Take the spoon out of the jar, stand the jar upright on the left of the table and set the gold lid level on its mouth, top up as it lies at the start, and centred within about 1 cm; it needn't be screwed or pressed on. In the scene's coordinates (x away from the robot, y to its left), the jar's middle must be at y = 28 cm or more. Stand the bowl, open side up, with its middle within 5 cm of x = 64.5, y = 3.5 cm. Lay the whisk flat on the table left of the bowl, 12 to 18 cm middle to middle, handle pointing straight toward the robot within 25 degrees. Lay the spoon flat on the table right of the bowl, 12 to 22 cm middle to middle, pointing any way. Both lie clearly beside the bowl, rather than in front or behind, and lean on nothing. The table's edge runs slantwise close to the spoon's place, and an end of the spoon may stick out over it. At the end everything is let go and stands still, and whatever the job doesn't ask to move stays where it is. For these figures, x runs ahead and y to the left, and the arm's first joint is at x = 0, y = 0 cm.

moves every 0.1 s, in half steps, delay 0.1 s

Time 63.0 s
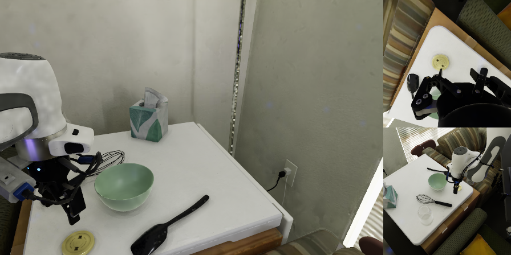C527 R433611352500600501417499555086e405457286

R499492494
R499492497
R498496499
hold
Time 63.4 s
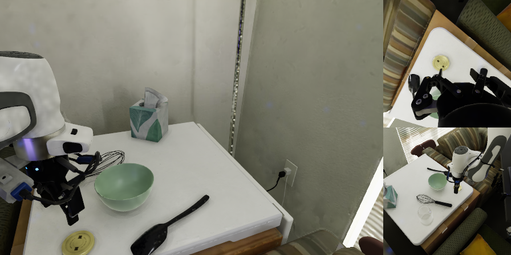C527 R433610351500600501417500555086e404456285

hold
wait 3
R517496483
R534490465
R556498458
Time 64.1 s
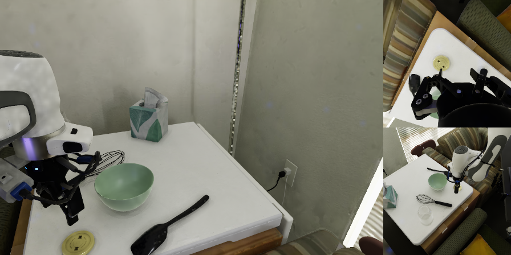C527 R434610350500600500416500555086e405455285

R568504457
R557536474
R538564490
R518576503
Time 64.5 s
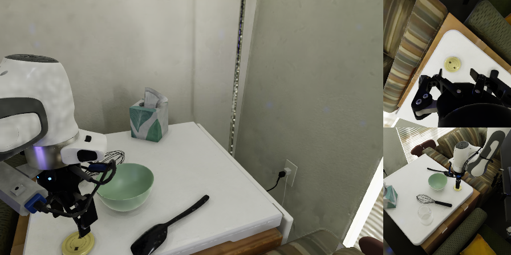C527 R443611343500600499416500555086e408455283

R507582515
R500572517
R501562516506502499500
R502544518506502499500
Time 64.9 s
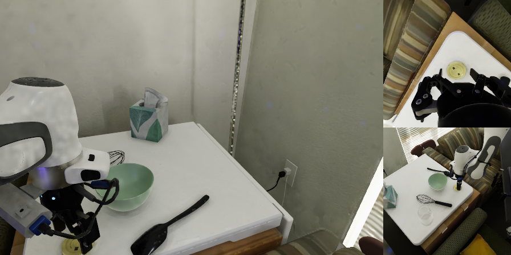C527 R443619340499600497416501555086e411460286

R505530521506502499500
R505520525508502498500
R506516526508502498500
R506516523508502498500
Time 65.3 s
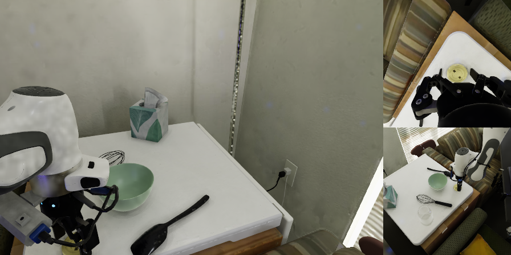C527 R443622339499600497416501554086e412462288

R506518523506502499500
R505516518
R504514515
R503508509
